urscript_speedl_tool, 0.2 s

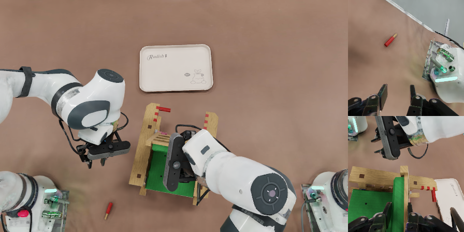R -18 741 177, -47 78 41, 15 -38 91, 26. L -283 903 171, -30 81 -50, -83 -48 -28, 36. Camera 1034, -2 94 35, 100 2 0

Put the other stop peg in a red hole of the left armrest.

speedl(in_tool([0.000, 0.000, 0.000, 0.00, 0.00, 0.00]), a=5) # right
rq_move(254) # right
speedl(in_tool([0.075, -0.012, 0.099, 0.08, 0.00, 0.68]), a=5) # left
rq_move(146) # left
